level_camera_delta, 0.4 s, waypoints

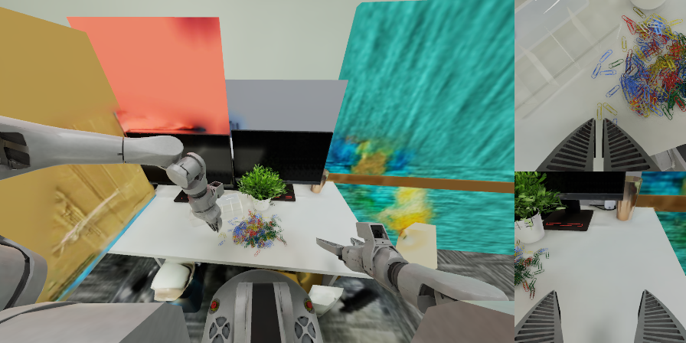R 292 497 321, -3 67 74, 100 2 2, 119. L -172 536 401, 6 99 15, 92 0 -39, 10. Base. Camera 603, 0 52 85, 100 0 0

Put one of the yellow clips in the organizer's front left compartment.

R500500500500500500500 L500510504507499497501
